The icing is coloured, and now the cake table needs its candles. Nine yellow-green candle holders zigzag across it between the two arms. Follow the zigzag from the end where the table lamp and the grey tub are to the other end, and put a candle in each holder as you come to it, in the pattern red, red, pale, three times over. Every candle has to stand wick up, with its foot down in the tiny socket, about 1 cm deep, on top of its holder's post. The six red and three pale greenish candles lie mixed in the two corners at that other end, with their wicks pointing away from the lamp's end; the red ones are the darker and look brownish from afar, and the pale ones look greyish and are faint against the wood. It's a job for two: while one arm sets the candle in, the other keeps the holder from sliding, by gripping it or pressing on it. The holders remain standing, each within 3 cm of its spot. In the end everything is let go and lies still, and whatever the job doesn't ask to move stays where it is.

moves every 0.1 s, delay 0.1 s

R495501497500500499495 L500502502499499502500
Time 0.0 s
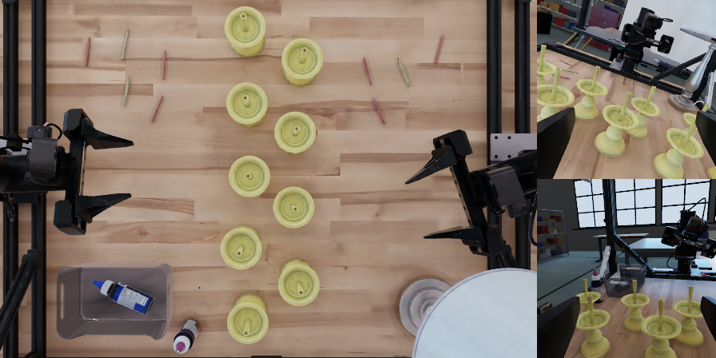C590 R553660239404493471471506595080 L448666255600504505506469405080

R490503493501499499495 L500505505498498504500
R491502494 L500504504498498504500
R491503495501499499495 L500505505498498504493
R489504493501499497495 L500505505497498505493
R488503491 L500506507497497506500
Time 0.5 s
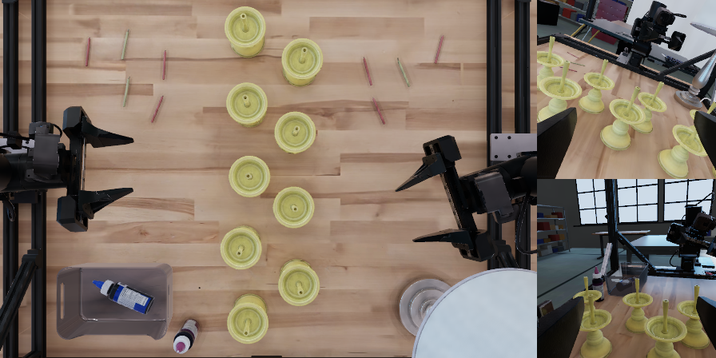C590 R549661237405495470470506595073 L448668257599510508511466407076

R487503492501499498500 L500506505497498505500
R487503492501498498500 L500506505497498505500
R491503494 L500505504498499504500
R492503494501499499495 L500505505498498504500
R489503493501499498495 L500506505497498505500
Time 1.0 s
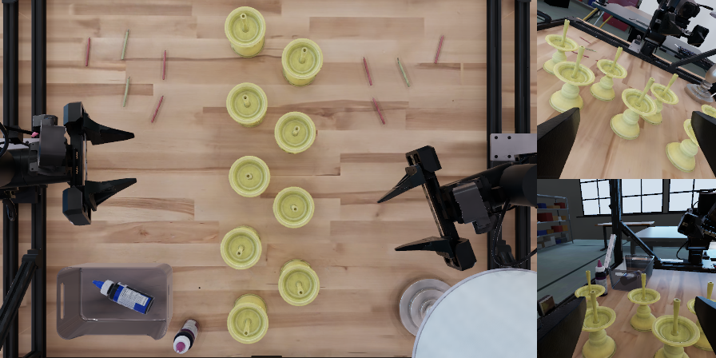C590 R543664233405500468468505595071 L448670259598519511518463409074

R487503492502499498500 L500506505497498506500
R488503492502499498500 L500506507497497506500
R488503492 L500506506497498506500
R489503492501499498500 L500507506497498506500
R489503493501498498495 L500506505497498506493
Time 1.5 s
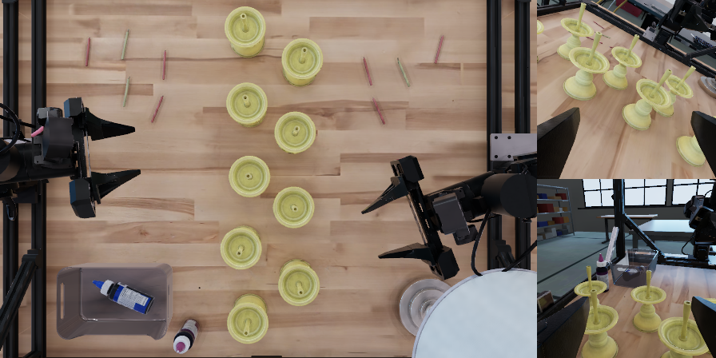C590 R537665229406504467467504594067 L448673262595529514525461412074

R488504492501498498495 L500507505497497506493
R488503492501499498500 L500507507497497506495
R488503491501499498500 L499508507496497506500
R487504492502499498500 L499507507496497506500
R491503494 L500505504497498505500
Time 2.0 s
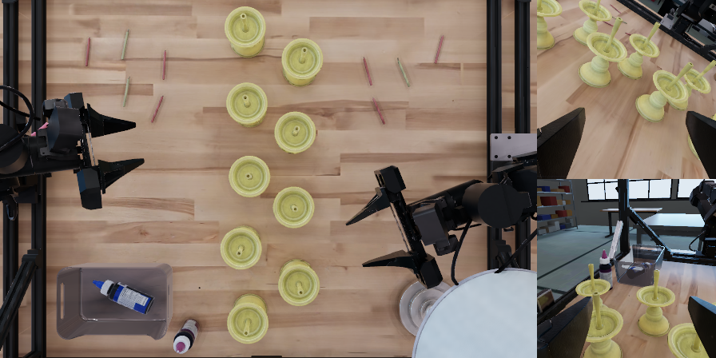C590 R531667225407508465465503594063 L448677266591539517533459415067

R491502494501498498495 L500505505498498505500
R489503493501498497495 L500507506497498506500
R487503492501498498500 L500508507496497507500
R488504491501499498500 L500507507496497507500
R489504492501499498500 L500507507497497507500
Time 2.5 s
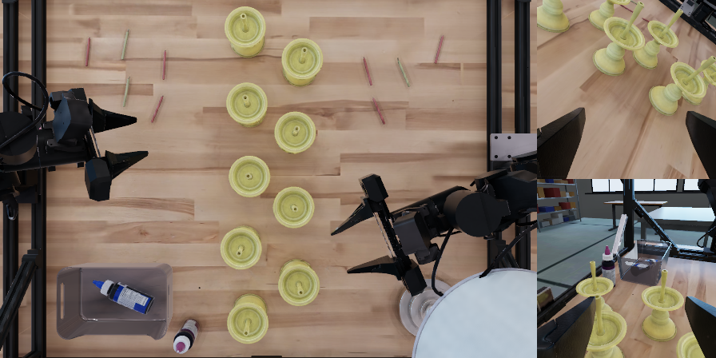C590 R526668222408512462462502593059 L448680269585549518541458419067

R488503492502498498495 L499508508497497507493
R488504493502498497495 L499508507496497507493
R488503491502498497500 L499509507496497508495
R488504491501498497500 L500508507496497507500
R490503493 L500507506497497506500
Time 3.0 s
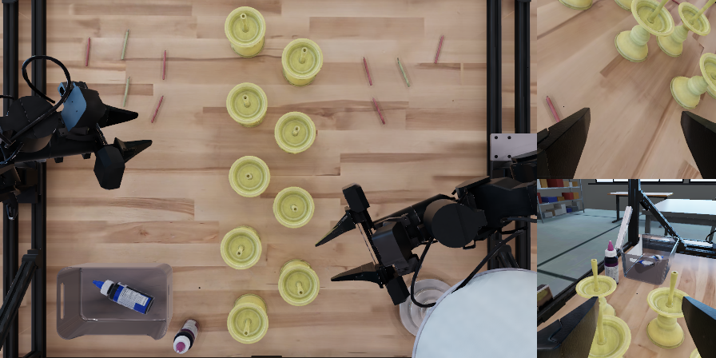C590 R520670218410516460460501592055 L447685272576562519551459425060

R490503494501499498495 L500506507496497506500
R489503493502498498495 L499507507496497508500
R488503492502498498500 L499509509496496509500
R488504492502498497500 L500509508496497508500
R493503494 L499506505497498505500
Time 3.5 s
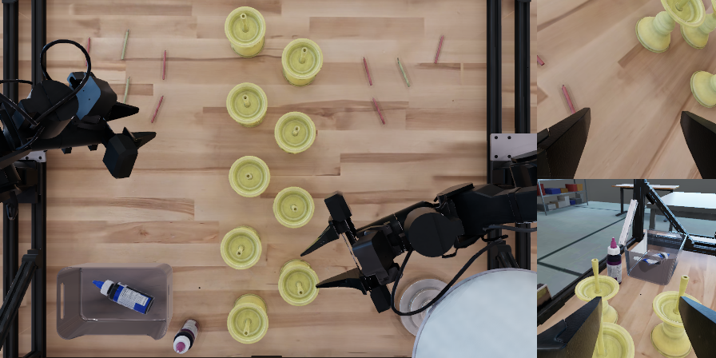C590 R514671214411520459458500591050 L447689276567572518560461430059

R493502494501499498494 L499505505497497506493
R490503493502498498494 L500507506496496508493
R487503491502498497500 L500508507495496509495
R490504493502498497500 L499507507495497508500
R490503492502498497500 L499507506495496508500
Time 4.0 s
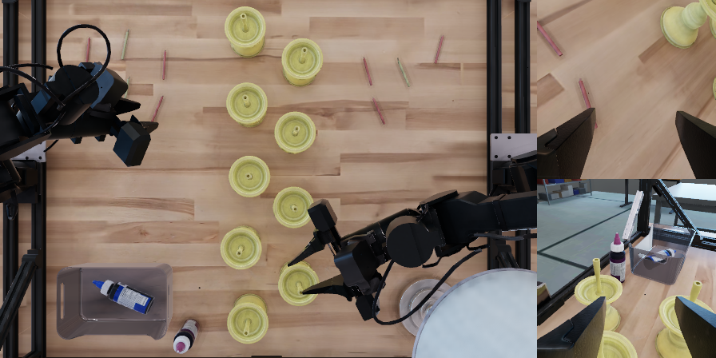C590 R509672211413525457455499589045 L447692279557581516569465437052

R490504491502497497500 L499507507495496509500
R489504491502497496500 L500508507495496510500
R493504493502498497500 L499506505496496507500
R493504493502498497495 L499505504496496508493
R492505490503497496495 L499507505494496511493
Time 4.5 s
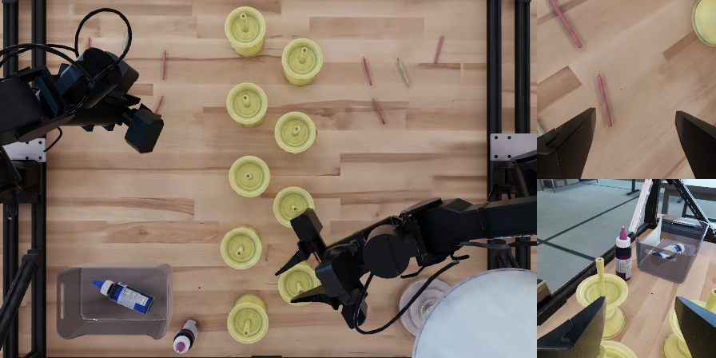C590 R505674207417531455452499588044 L446695282544589513577470444051

R492504490503497496500 L499507507494495511495
R493504490503497496500 L499506506494495511495
R494504490502497496500 L499505505495495511500
R494504491502497496500 L499505504495496510500
R496503494502498497500 L499504503497497507500
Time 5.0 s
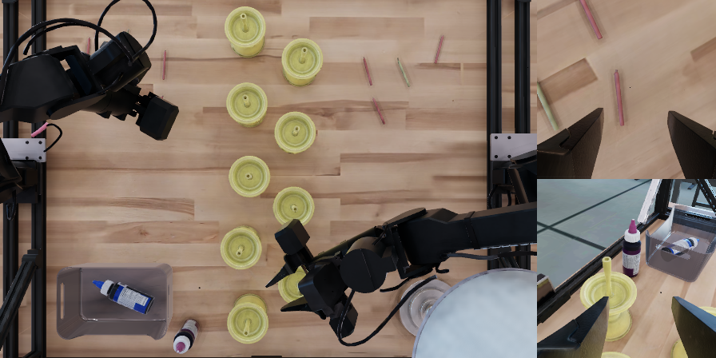C590 R501676203421539452448499585041 L446698285525596507586481453042

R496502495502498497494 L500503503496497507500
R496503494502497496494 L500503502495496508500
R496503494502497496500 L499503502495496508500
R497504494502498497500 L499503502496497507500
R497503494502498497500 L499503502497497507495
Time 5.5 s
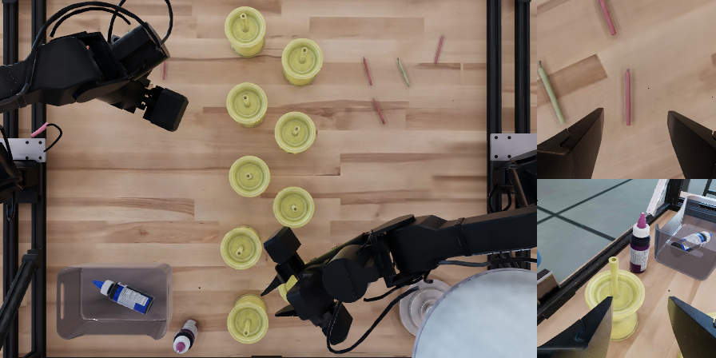C590 R499677200425545451444499583036 L445700286513599500591489459042

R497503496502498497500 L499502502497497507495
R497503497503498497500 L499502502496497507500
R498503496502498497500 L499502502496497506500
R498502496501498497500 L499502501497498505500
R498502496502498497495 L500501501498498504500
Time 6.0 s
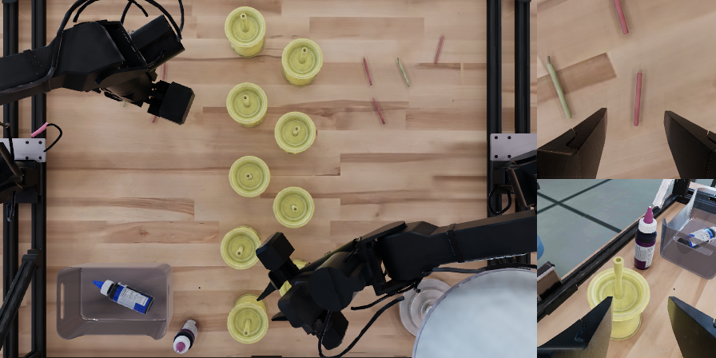C590 R498678198429550450442498581036 L445701287502600495593497464037

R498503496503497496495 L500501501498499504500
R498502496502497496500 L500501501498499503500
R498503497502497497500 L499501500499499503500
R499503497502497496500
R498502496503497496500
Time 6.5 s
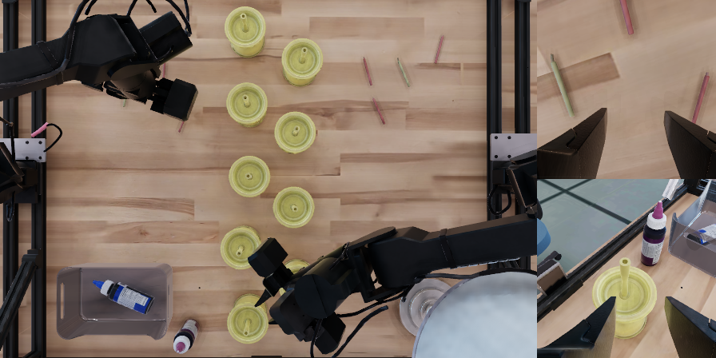C590 R497678196435556449438499578032 L445702287496600492594501466037

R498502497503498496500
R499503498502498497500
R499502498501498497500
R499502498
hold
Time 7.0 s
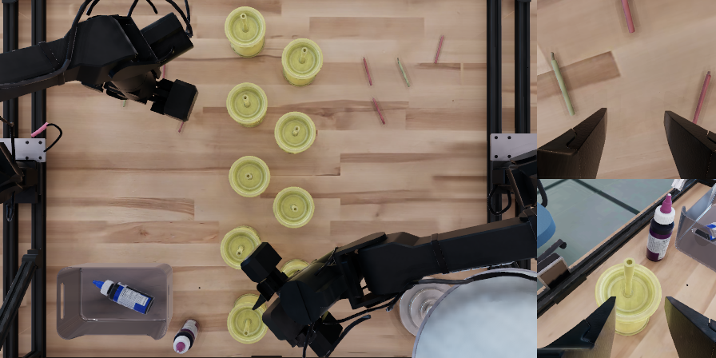C590 R496679194440561448435500576032 L445702287496600492594501466037

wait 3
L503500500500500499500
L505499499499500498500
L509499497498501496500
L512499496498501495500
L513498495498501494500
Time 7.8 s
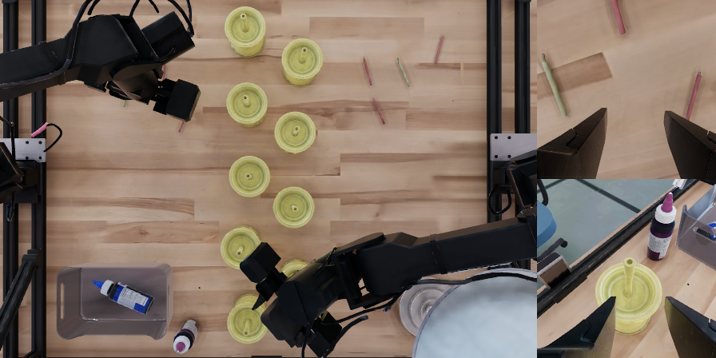C590 R496679194440561448435500576032 L447702287499600491594498466037

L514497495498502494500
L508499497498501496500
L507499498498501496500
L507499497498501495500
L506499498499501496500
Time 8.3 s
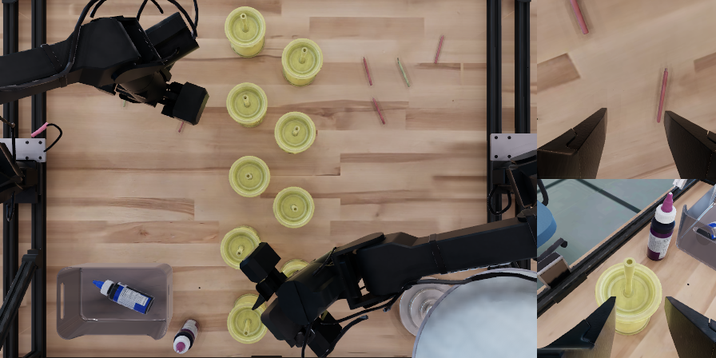C590 R496679194440561448435500576032 L452701285507599488593489464037

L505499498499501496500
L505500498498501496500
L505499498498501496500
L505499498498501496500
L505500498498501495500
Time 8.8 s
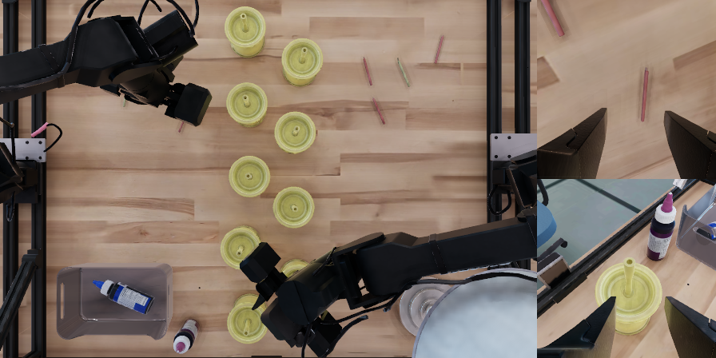C590 R496679194440561448435500576032 L455701284514598485591481463037

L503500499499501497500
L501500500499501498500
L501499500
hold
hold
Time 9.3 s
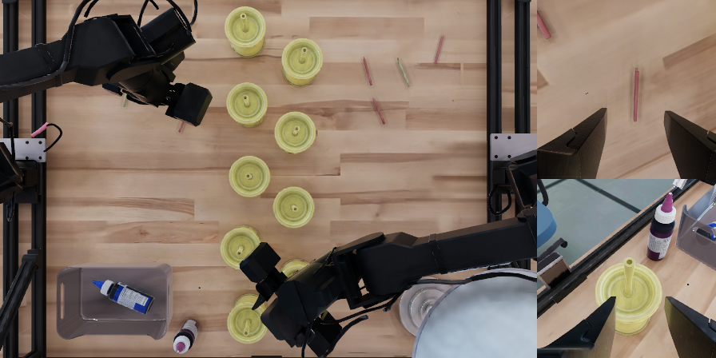C590 R496679194440561448435500576032 L456701283518597483590477462037

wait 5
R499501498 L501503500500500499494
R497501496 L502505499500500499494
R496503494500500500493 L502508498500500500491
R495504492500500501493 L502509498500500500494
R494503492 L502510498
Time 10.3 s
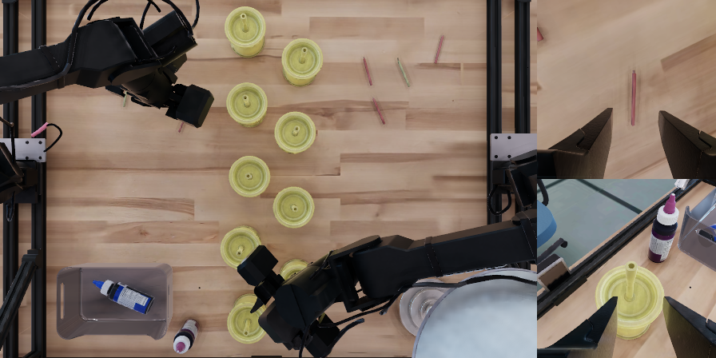C590 R495680193440561448434500575027 L457702283519597483589476462028

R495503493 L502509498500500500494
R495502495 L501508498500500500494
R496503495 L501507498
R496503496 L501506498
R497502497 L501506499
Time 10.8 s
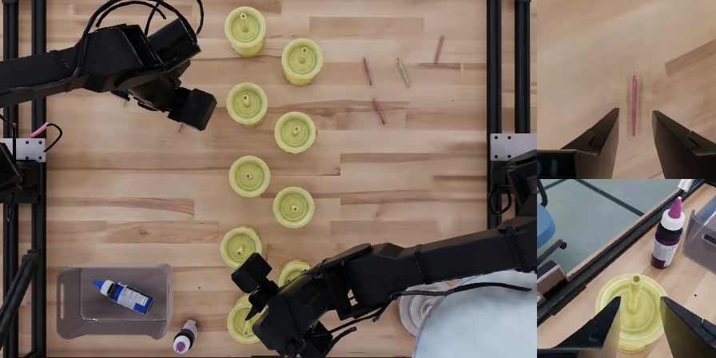C590 R493682190440561448434499575025 L458706282519597483589475462021

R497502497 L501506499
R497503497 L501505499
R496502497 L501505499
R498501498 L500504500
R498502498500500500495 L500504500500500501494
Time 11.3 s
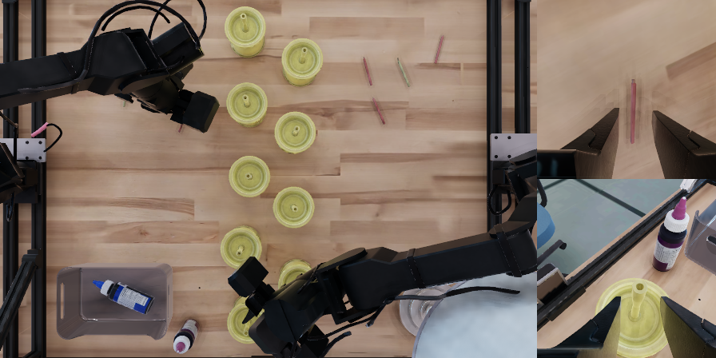C590 R491683188440561448434499575025 L459709282519597483589475462021

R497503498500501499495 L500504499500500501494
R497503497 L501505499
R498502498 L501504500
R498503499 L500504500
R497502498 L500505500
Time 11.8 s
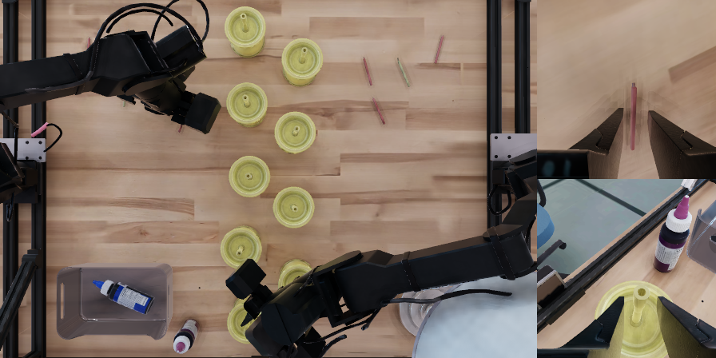C590 R490684187440561448435500576021 L459710281519597483589476462015

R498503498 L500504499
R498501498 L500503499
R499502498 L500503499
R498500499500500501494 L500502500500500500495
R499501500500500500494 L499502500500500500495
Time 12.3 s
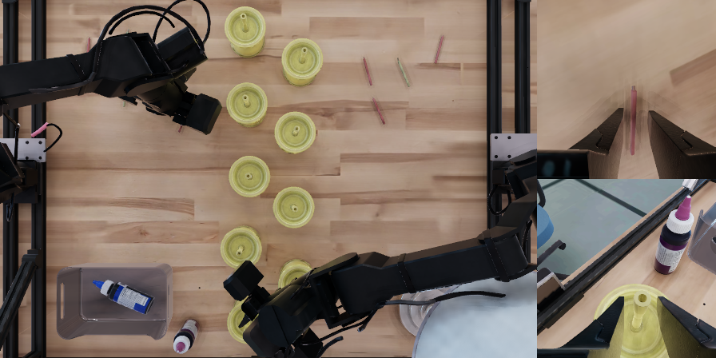C590 R489685186440561448435500576020 L460711281519597483589476462014

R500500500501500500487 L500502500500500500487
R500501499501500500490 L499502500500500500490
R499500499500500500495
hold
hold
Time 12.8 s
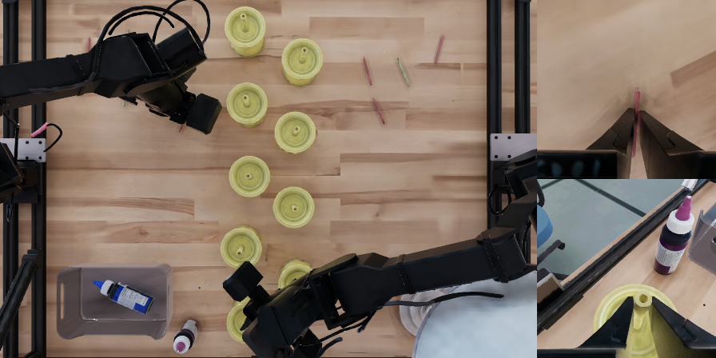C590 R489685186440561449435499576010 L460712281520597483589475462003

hold
R501501500500500500504
R500500501
R500500500500500500490
hold
R500500500500500500504
L500494496
L500487494501501499499
